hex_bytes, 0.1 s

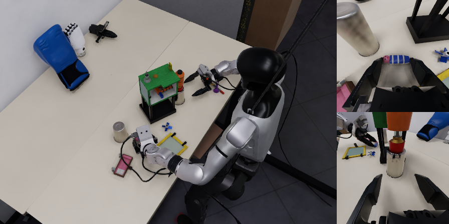R 93 1189 929, -87 30 -39, -41 0 91, 75. L -109 1220 692, -31 57 76, 93 0 38, 60. Camera 1237, 0 83 56, 100 0 0

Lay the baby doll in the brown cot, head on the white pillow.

8008008008008008001358208037E8800800800C32
